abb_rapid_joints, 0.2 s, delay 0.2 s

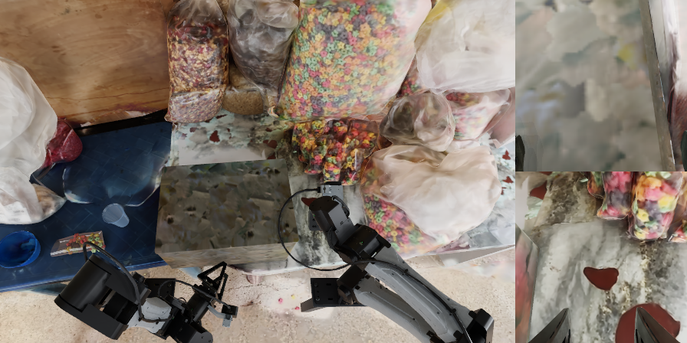R joints 40 44 34 -41 28 28, 220 -225 146, 73 2 -68, 3 -100 1, 42. L joints -120 97 12 35 -81 36, 46 57 61, 81 -58 -12, -13 2 -99, 98. Camera -96 -22 943, 47 -2 -88, 0 -100 2
T_ROB_R: MoveAbsJ [40.4,43.7,33.9,-40.6,27.8,28.4], vmax, fine, tool0;
T_ROB_R: g_MoveTo 41.8;
T_ROB_L: MoveAbsJ [-120.0,97.2,11.9,34.5,-81.0,36.1], vmax, fine, tool0;
T_ROB_L: g_MoveTo 98.2;

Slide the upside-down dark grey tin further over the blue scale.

T_ROB_R: g_MoveTo 42.0;
T_ROB_L: MoveAbsJ [-123.2,87.0,12.4,9.2,-80.3,26.1], vmax, fine, tool0;
T_ROB_L: g_MoveTo 97.8;
